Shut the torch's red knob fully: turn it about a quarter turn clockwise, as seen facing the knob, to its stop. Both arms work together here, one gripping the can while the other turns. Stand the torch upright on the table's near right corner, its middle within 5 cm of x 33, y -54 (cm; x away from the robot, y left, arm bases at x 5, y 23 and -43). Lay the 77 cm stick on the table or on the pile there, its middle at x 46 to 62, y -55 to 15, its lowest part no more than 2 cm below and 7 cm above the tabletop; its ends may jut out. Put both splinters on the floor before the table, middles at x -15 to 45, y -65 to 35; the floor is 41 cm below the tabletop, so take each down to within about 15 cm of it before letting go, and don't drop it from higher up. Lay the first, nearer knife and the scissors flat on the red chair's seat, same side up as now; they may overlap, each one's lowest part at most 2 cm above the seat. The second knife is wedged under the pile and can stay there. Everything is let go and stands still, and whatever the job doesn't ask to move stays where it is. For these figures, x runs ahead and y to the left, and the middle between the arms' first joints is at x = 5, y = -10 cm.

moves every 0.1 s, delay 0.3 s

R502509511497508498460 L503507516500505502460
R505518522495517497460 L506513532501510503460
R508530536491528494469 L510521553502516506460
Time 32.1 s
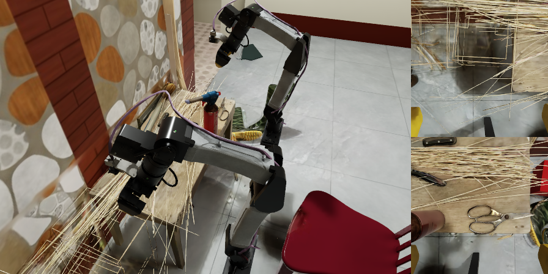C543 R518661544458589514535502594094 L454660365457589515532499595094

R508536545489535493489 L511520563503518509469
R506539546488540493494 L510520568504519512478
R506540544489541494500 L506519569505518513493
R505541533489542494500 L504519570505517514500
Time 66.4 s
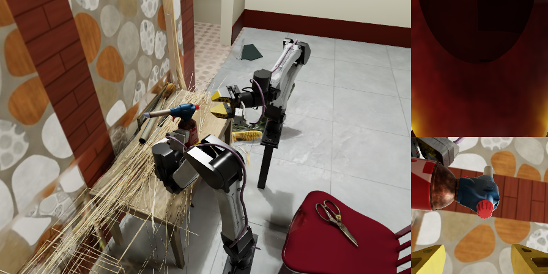C543 R503652452403497475507401485051 L486691447548503588588493453065

R500488495497498502500 L502492497503501504490
R500488495497498502500 L502492497503501504490
R500488495497498502500 L502492497503501504490
R500488495497498502500 L502492497503501504490
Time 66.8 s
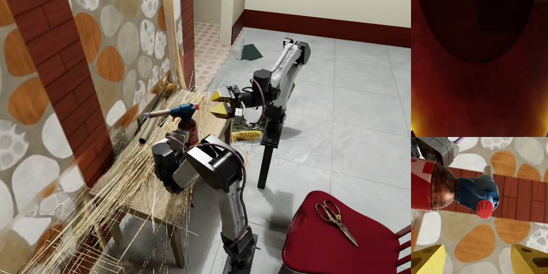C543 R503652452403497475507401485051 L486691447548503588588493453065

R500488495497498502500 L502492497504501504490
R500489495497498502500 L502492497504501504490
R500494496 L502492497504501505490
R500499497 L502491496503501505490
R500501498 L502491496503501505490
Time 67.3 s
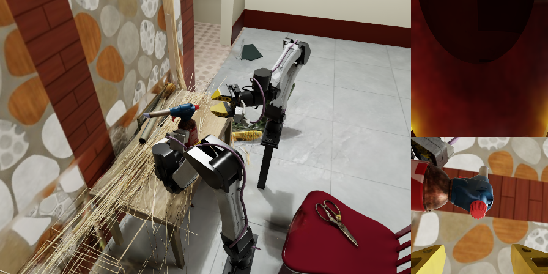C543 R503649452403495475509401487051 L486691447548503588588493453065

R500501498 L502491497503501504490
R499502498 L502489497504501505490
R499502498 L502489497505501505490
R499501498 L502489497505501505490
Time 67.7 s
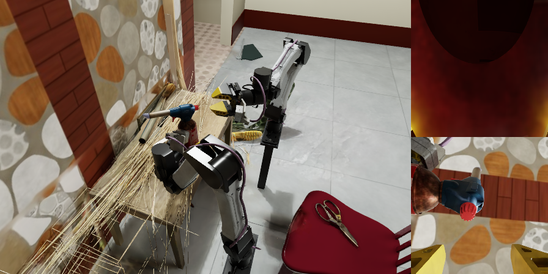C543 R503649452404494474509401488051 L486692447548503588588491453065

R500501499 L502489497505501505490
L502490497504501505490
L502491497504501505490
L502491496503501504490
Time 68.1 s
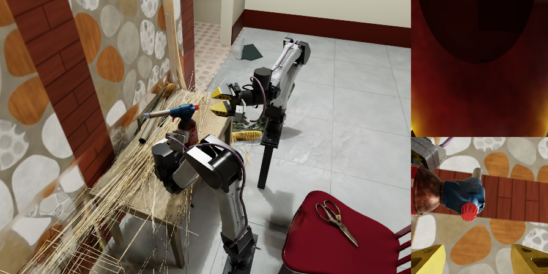C543 R503649451404494474509401488051 L486692447548503588588493453065

L502491496503501504490
L502491496503501504490
L503491497504501505490
L503491497504501505490
L503490497504501505490
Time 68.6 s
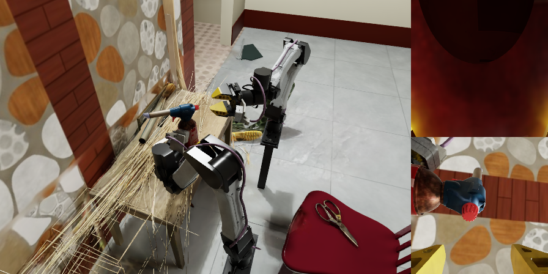C543 R503649451404494474509401488051 L486692447548503588588492453065

L502490496504501505490
L502490496504501505490
L502490497504501505490
L503490497504501505490
L502490497504501505490
L502490496504501505490
L502490497504501505490
L502490497504501505490
L502490497504501505490
L502490496504501505490
L502490497504501505490
L503491498504500505490
L503491499504500505490
L502491498504500505490
L502490498504500505490
L502490498504500505490
L502490498504500505490
L502490498504500505490
L502490498504500505490
L502490498504501505490
L502490499504501504490
L501491499503500504490
L501492499502500503490
L501493499
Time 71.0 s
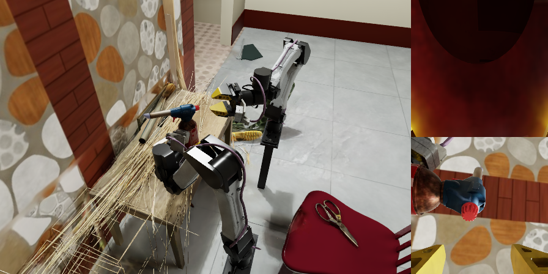C543 R503649451404494474509401488051 L486692447547502588588494453065

L501494499
L501496499
L501497499
L501497499
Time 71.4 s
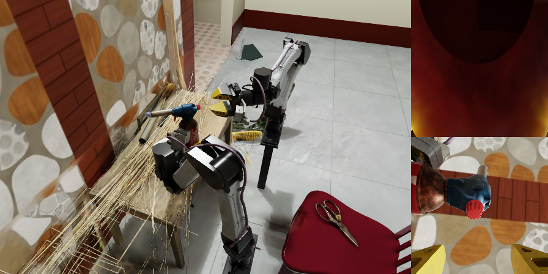C543 R503649451404494474509401488051 L487690447547502588588498453065

hold
hold
hold
R488500492502495502500
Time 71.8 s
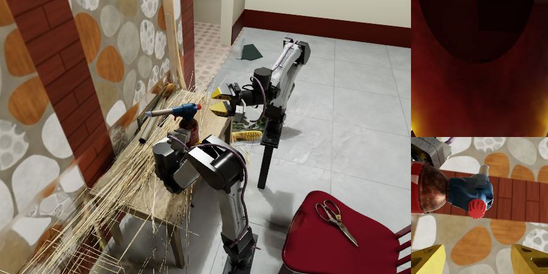C543 R503649451404494474509401488051 L487690447547502588588498453065

R476499484504491504500
R471498482503491505500
R475493482502492505500
R485488485499494505500
R488485489498496505500
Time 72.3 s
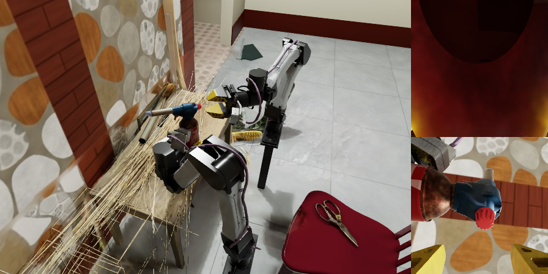C543 R496652449405496470509402484051 L487689447547502588588498453065

R494487495498498505495
R497492499499499504495
R499494501500500503492
R499494502500500503492
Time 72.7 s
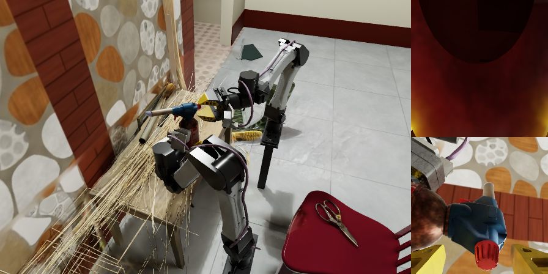C543 R491650445406495465511402485050 L487689447547502588588497453065

R499495502500500503492
R499495502500501503492
R499495502500501502492
R499495502500501502492
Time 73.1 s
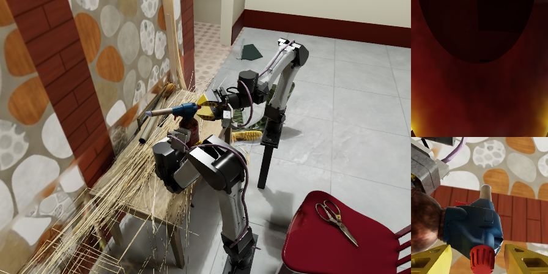C543 R491650444407494465512402485039 L487689447547502588588497453065

R499496502500501502492
R499496502500501502492
R499497502500501502492
R499497502500501502492
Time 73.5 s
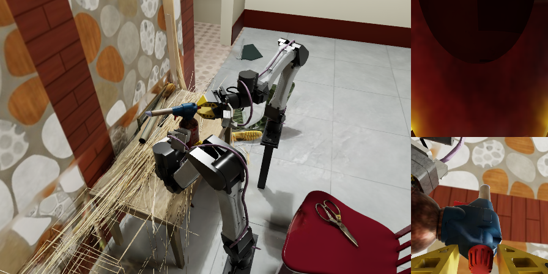C543 R491649444407494464512402486027 L487689447547502588588497453065

R499498502500501502492
R499498502500501502492
R499498502500501502495
R499498502500501502495
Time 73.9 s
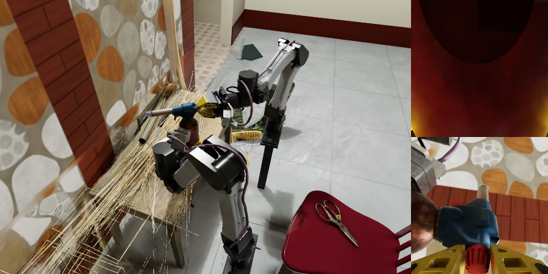C543 R491649444407493464513402486019 L487690447547502588588497453065

R499498502492500498506
R499498502485499495500
R499498502473498490500
R499498502465497486500
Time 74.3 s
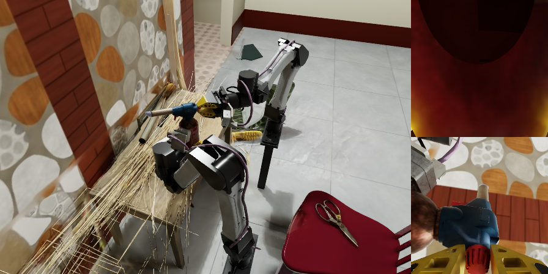C543 R491649444407493464513402486019 L487690447547502588588497453065

R499498502459497484500
R499498502456497482500
R499498503455496482500
R499499502455496482500
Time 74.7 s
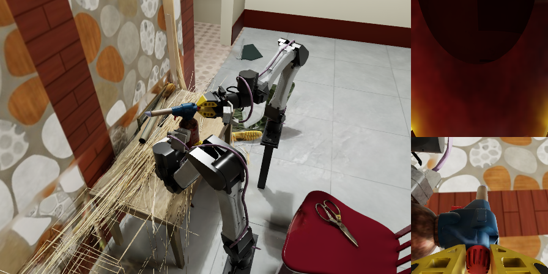C543 R491649444407493464503401512018 L487690447548502588588496452065

R499499502455496481500
R499499503455496481500
R499500503455496481500
R499500502455496481500
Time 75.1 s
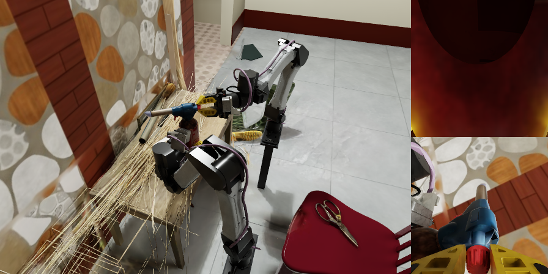C543 R491649445407492464487415552018 L487690447548502588588496453065

R500500502455496481500
R499500502455496480500
R499500502456496480500
R499501502456496481500
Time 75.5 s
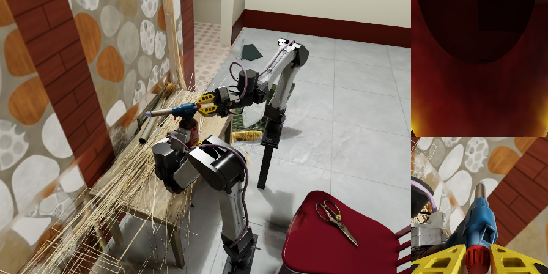C543 R490649445407492464473448581018 L486690446547502588588498453065

R500501502462496483500
R500501502465497484500
R500501501475498488500
R500501501483498492500
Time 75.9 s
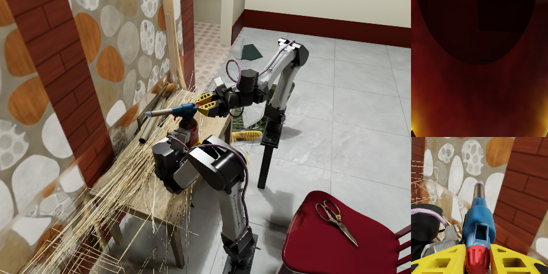C543 R490650445407492464465487593019 L486690446547502588588498453065

R500501501489499495500
R501501501493499496500
R501501501495499497500
R501501501496499498500
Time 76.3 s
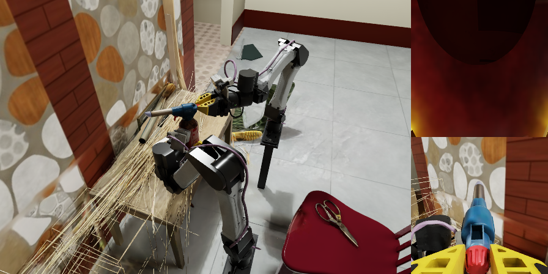C543 R490650446407492464464506593019 L487690446548502588588497452065

R501501500497500498500
R501501500497500498500
R501501500497500498540
R500501501498500498540
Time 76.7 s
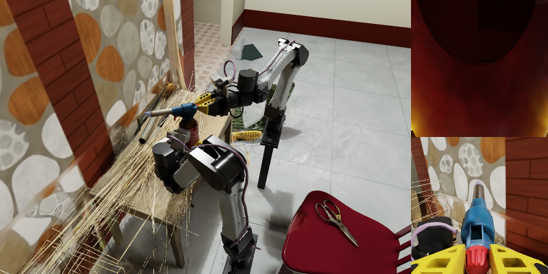C543 R490650446407492464464508593019 L487690446548502588588497452065

R500501501499500499522
L494501497
L495502498
L496502498
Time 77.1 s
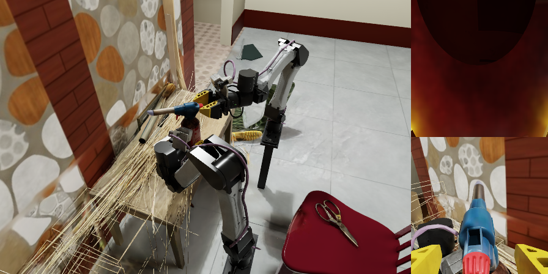C543 R490650446407492465464511593058 L488689447549502587587499451065

L496502498
L496502498
R499501500502500495500 L496502498
R498501499505500491500 L496502498
R496499498508499485500 L496502498
R495500499511499480500 L497502499
R494505499514499476500 L499502499
R493514500517499472500
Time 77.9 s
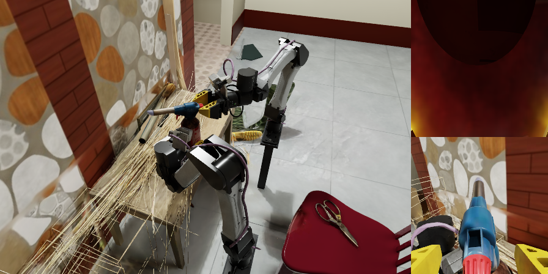C543 R489649445407499464464511593058 L488689447548502588588499452065

R493526499520499469500
R494534499522499466500
R496536501523499465500
R498533502522498466500
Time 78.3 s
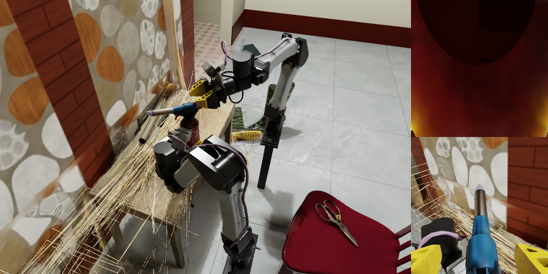C543 R486641443409519464465510593058 L487689447548502588588499452065

R501531505521499468500
R503532506520499470500
R499537505516499477500
R494542504512499482500
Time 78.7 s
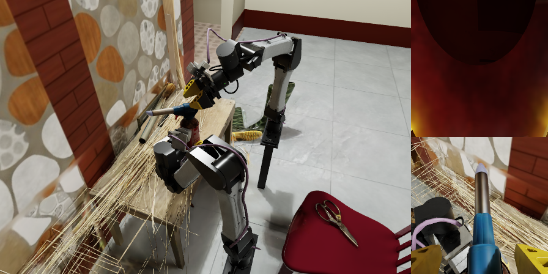C543 R482643441419548468465505594058 L487689447548502588588499452065

R497538505509500488500
R498524503506500493500
R500510501503500497460
R500505501502500498460
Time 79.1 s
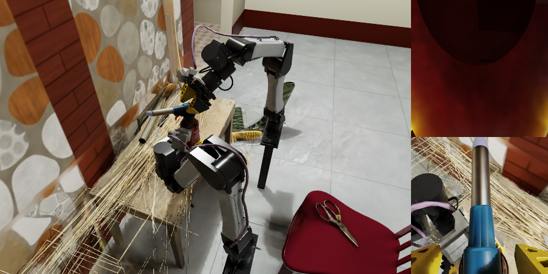C543 R480651441429566474466501594058 L487689447548502588588498452065

R500505501502500498462
R500504501501499498471
R500504501501499499471
R500504501502499499471
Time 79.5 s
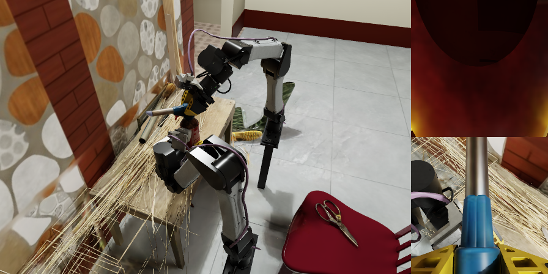C543 R480652442430567475466500594030 L487689447548502588588498452065

R500501502 L500502501500500500529
R500498502 L500504501500500500529
R500495502 L500506501500500499526
R497484500 L500511500
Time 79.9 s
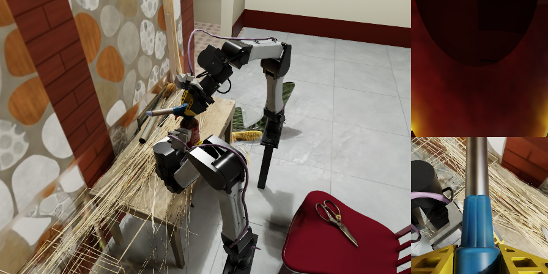C543 R480652442431567475466500594030 L487689447548502588588498452068

R495473500497501506490 L501515500497500496500
R495469500496501507490 L501519500496500495500
R509472512496501507490 L495518484495495494500
R523477524497501506490 L490517469495489494500
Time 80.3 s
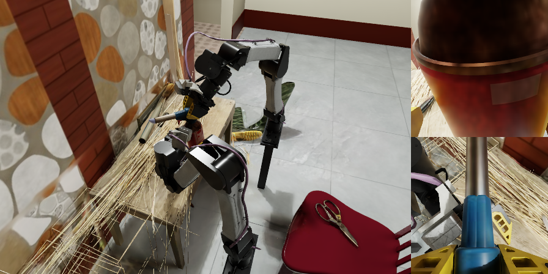C543 R482656442436574477465498594030 L487688447548500588588504452093

R534482548497502506490 L486516461494486494500
R540476565495503508490 L485508464494485497500
R533473577493505511490 L487507490491490499500
R523474579493505513490 L489515510487494498500
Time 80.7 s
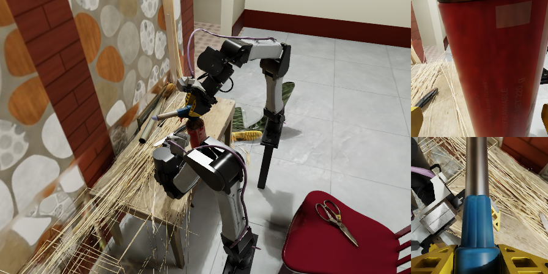C543 R488657447439576479465497594030 L483691440541501591591500459093

R516482575495504513490 L487525532481495497500
R514490570496503512490 L486531543476496498500
R515493567497501511490 L487543556469495499460
R516492567497499511490 L488557563463494498460
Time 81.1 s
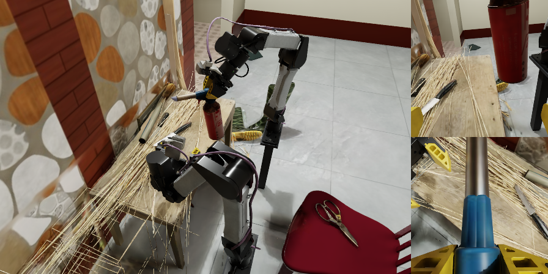C543 R501655476435574483475500597030 L477687440532506594594506468093

R516491566498498512490 L494569567458493499460
R518493563500496511490 L498575565455492500464
R519497559501493510490 L500574559456492501473
R519499556501491509490 L500572553457492502490
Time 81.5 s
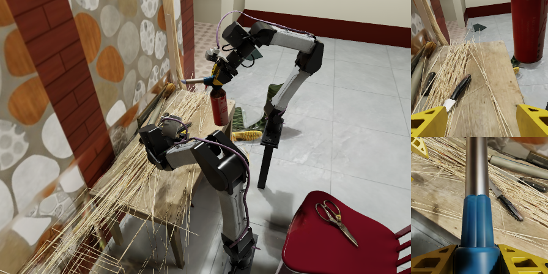C543 R508657504431572489488503599030 L472690464529528592594508468046

R518501555501490509490 L500568540459493502500
R518502554501489509490 L501565532462493501500
R516502555501488509490 L504566520465494500500
R516498557502488510490 L506568514467495499500
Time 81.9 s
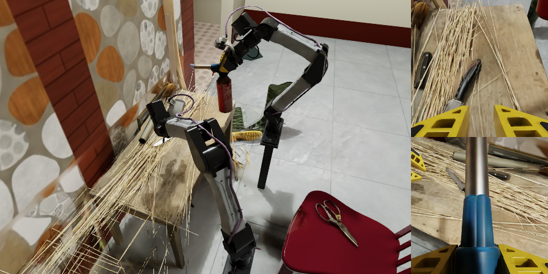C543 R517660530429570497499504600030 L471700489521555581595507471018

R514497555504489512490 L508577499472496498500
R513500554505490513490 L509585488477497496500
R506514529504490512490 L511576479481498495500
R499524508503490511490 L509560484486499496500
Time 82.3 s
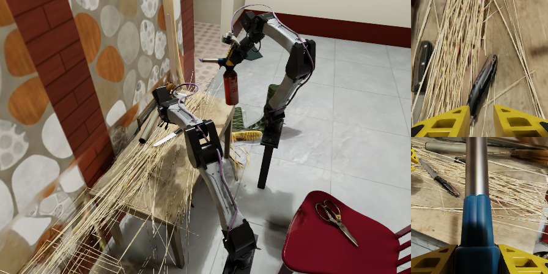C543 R526666555429571496502507600030 L470710502514570570596508473018

R493515492502491510490 L507544490490499497500
R491501488501493510490 L506535493493500498500
R491486491503495511490 L506533492493500497500
R491484492503495511490 L507534490492500497500
